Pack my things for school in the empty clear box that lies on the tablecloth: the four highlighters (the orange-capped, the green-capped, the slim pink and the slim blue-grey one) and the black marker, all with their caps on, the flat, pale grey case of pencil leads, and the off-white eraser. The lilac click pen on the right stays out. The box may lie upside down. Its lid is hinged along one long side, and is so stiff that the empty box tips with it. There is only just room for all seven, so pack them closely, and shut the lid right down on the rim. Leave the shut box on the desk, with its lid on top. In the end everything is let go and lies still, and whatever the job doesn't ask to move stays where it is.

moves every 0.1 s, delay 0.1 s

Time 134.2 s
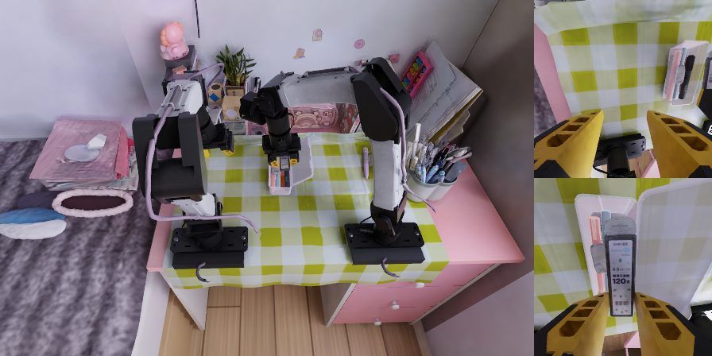C551 R512668397515599503599485500029 L465658398518597516598483497054

R500511497495499498490
R499511497496499498490
R499512497496499498490
R498514497495499498490
R498511497496499498490
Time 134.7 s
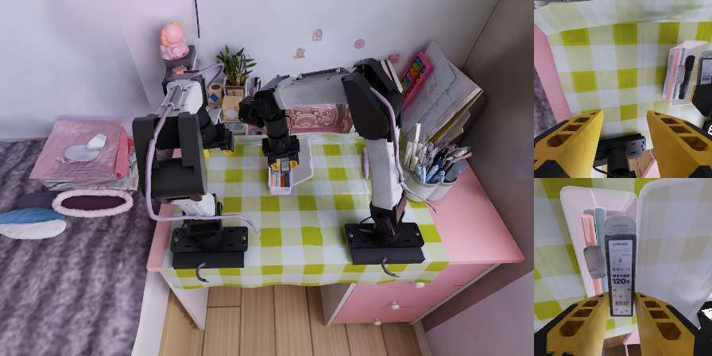C551 R513672397519598500598481500029 L465658398518597516598483497054

R498508497496499499490
R498506497497499500490
R499505497497499500490
R499505497497499500490
R499505496497499500490
R499504497
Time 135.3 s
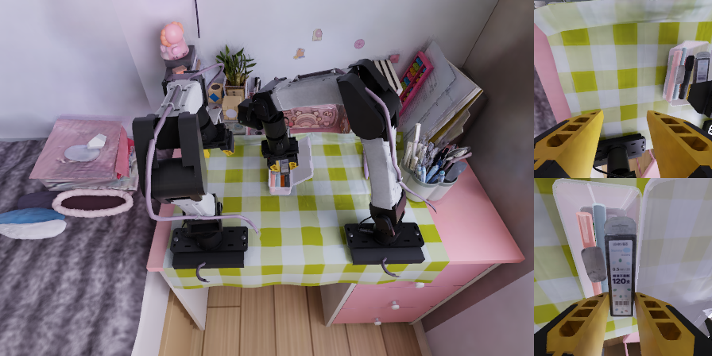C551 R512673397520598498598480500029 L465658398518597516598483497054

R499502498
hold
hold
hold
hold
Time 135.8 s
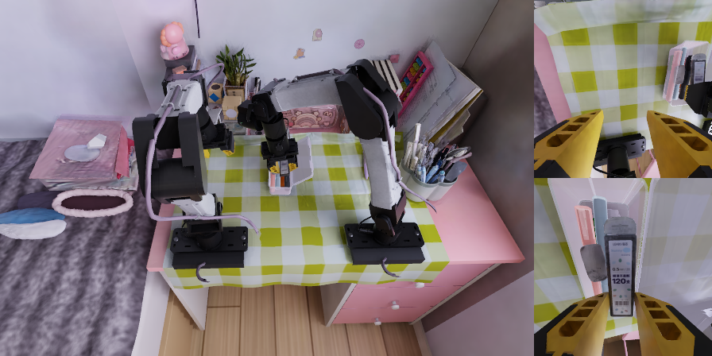C551 R512674397520598497598480501029 L465658398518597516598483497054

R500500500500500500514 L511510503500500496460
R500500500500500500506 L523519505500500493460
L524519502499499492467
R501486501502500503500 L529518501498499486485
R502472501504500506500 L531517504500498480500
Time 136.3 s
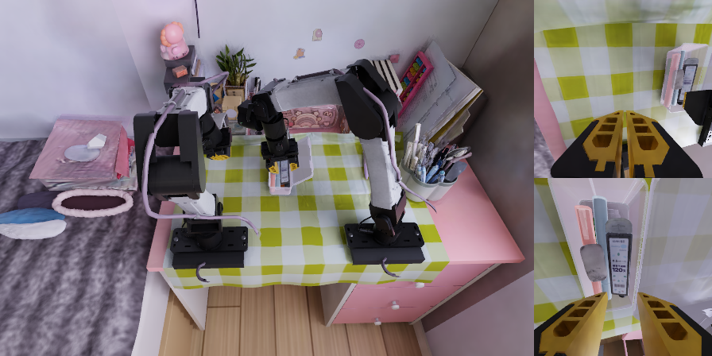C551 R512674397520598496598480501035 L469665401523595518597476498000

R509462504506501512500 L536520503500499476500
R515455508508501519500 L538520501499500474500
R525462509508501523500 L539518501499500473500
R530475507507501523500 L539517501499500472500
R523488499503499515500 L530509498498500479500
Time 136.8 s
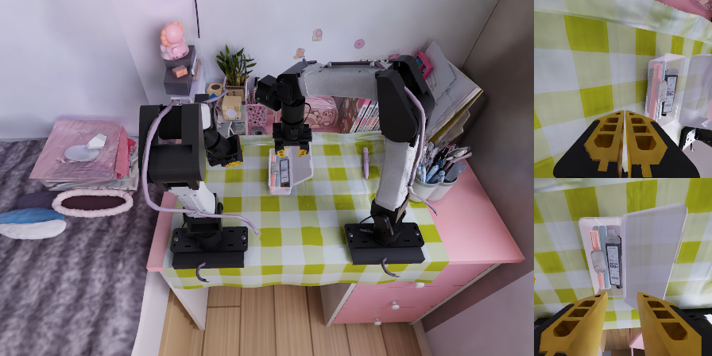C551 R519659402496600507600504496035 L481675405549584524586450498000

R520494496502497513500 L528507496497501480500
R517498498502497514500 L526505500499501482500
R520498498502498514500 L526507498498501482500
R514497497502498511500 L522505495497501486500
R508502495502497510500 L516500494497502490500
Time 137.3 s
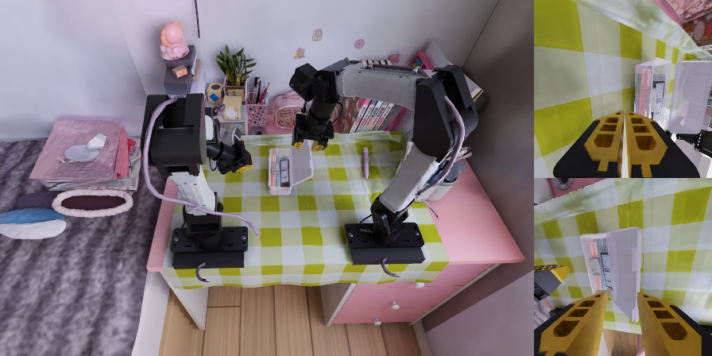C551 R527657404480597512598520495035 L488680406564572525575433500000

R506507495501497510500 L511497496498502494500
R507509494501498509500 L509496497499502496500
R506508493501498509500 L507497498499502497500
R504506493501498509500 L507498498499502498500
R505506494501498508500 L507498498500502498500
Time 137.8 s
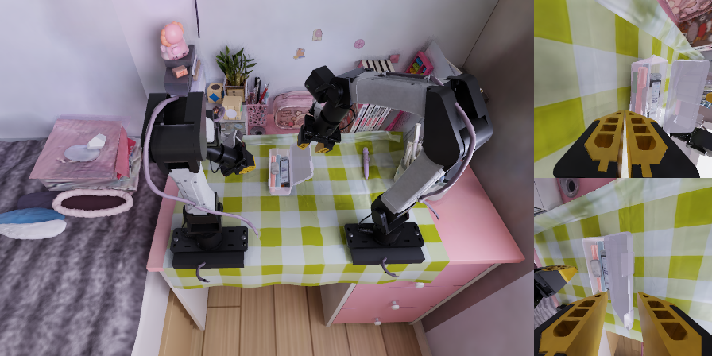C551 R530660405470594514595531495035 L490680405567570523572431501000

R504506494501498508500 L505498499
R502504494501498506500 L503498499
R501502493501498504500
R500501493501498503500
R500501494
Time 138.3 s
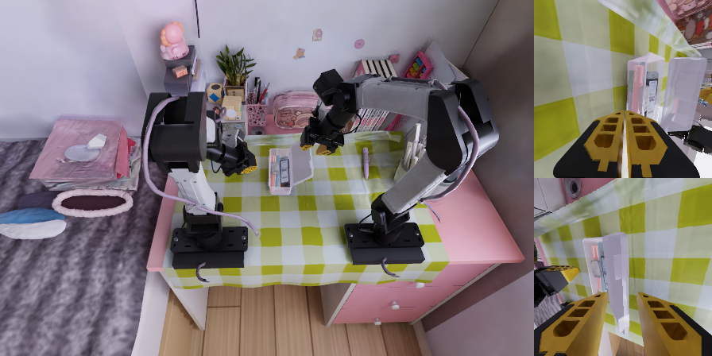C551 R531661405465592515593536496035 L491680405569569522571430500000

R501501494
R501501495
R501501496
R500500498
hold
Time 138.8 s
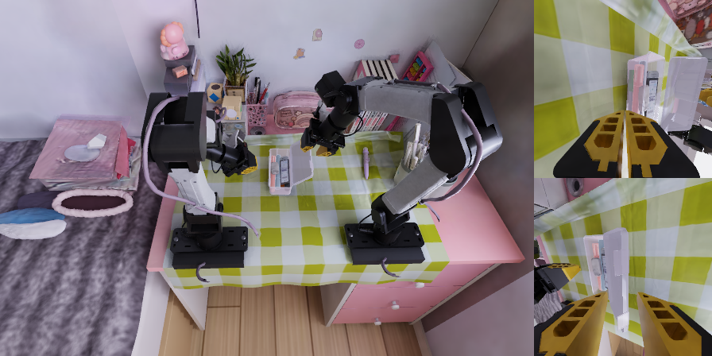C551 R531661404463592515593538497035 L491680405569569522571430501000

hold
hold
hold
R497506501500500499510
R494512502500500499510
R492518502499500499505 L507504501
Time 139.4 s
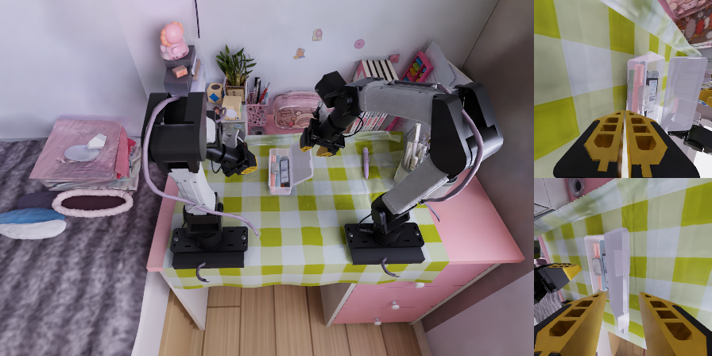C551 R530662405462591517592539498044 L491680405569569522571430500000

R492523500497501498500 L515508501500501500500
R488517497497500497500 L520513499
R484507496497501497500 L520517497495499501500
R481495498498501498500 L511517496493497502500
R479484502 L502514496493496502500
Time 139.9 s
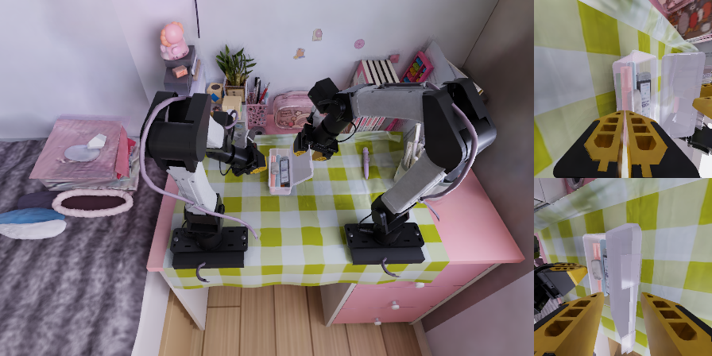C551 R526666403462591514592539499044 L500681405571567522570428494000

R477477504 L496510499495496502500
R476476504501503499500 L496509500496498502500
R476484504501503499500 L497508500497499502500
R475490505500503499500 L497508500497499502500
R475496505500503499500 L497505501
